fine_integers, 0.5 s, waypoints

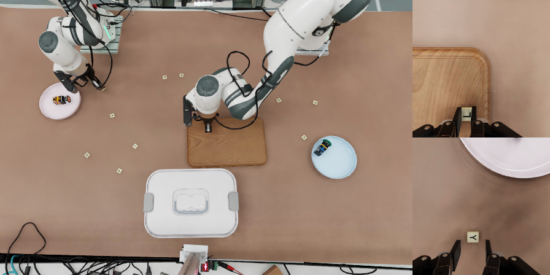R 268 -468 40, -10 5 -99, -75 -66 5, 37. L 454 38 38, -2 -1 -100, -100 -5 2, 17. Camera 845 54 1082, -30 -2 -95, -2 100 -1
26785,-46814,3976,-28576,12879,1812,3746,45357,3754,3821,22628,-21438,-78,1718

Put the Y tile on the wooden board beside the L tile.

26791,-46845,3976,-28577,12884,1813,3711,45741,3956,4223,22734,-21756,-96,2
